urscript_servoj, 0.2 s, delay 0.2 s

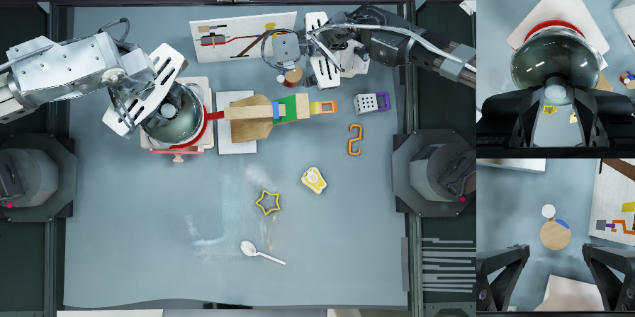R joints -44 8 23 16 49 -62, 238 -154 72, -5 27 -96, 99 17 0, 60. L joints 23 -1 3 -7 82 -119, 114 116 228, -8 -13 -99, 78 -62 2, 25. Camera 0 2 848, 5 -1 -100, -1 -100 1
servoj([-0.7709, 0.1426, 0.3985, 0.2775, 0.8627, -1.0835]) # right
rq_move(4) # right
servoj([0.3985, -0.0220, 0.0579, -0.1207, 1.4359, -2.0784]) # left
rq_move(151) # left

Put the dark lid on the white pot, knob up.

servoj([-0.7708, 0.1426, 0.3985, 0.2779, 0.8634, -1.0853]) # right
rq_move(0) # right
servoj([0.3983, -0.0059, 0.0849, -0.1169, 1.4076, -2.0665]) # left
rq_move(255) # left
